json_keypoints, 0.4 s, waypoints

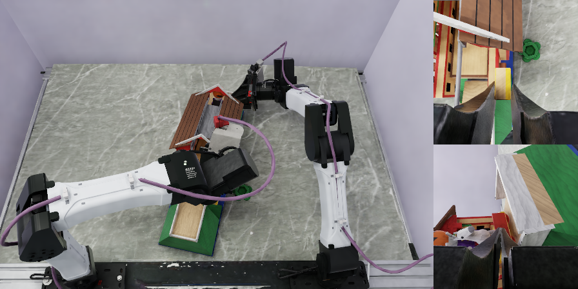R 506 -64 101, 14 96 -23, -5 -23 -97, 0. L 199 -26 215, 71 -19 -67, -26 -97 0, 16. Camera -189 9 974, 52 -4 -85, -2 -100 3
{"right": {"points": [489.5, -179.9, 128.8, 506.8, -62.1, 110.9, 505.7, -66.6, 91.4]}, "left": {"points": [113.6, -3.5, 295.4, 194.7, -43.8, 214.7, 203.9, -9.1, 214.6]}}

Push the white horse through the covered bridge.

{"right": {"points": [493.1, -205.7, 142.6, 510.8, -87.9, 124.9, 510.0, -92.4, 105.4]}, "left": {"points": [113.5, -3.6, 295.3, 196.7, -36.1, 214.5, 201.8, -16.8, 214.4]}}
